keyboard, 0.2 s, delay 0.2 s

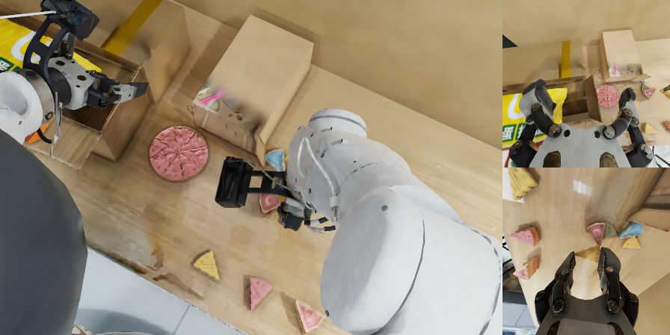R 58 899 291, -18 98 5, 19 -1 98, 42. L -207 750 467, 48 56 68, 82 0 -58, 120. Camera 965, 0 93 37, 100 0 0

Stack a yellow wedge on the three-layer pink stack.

R> a4 s14 e1 x7
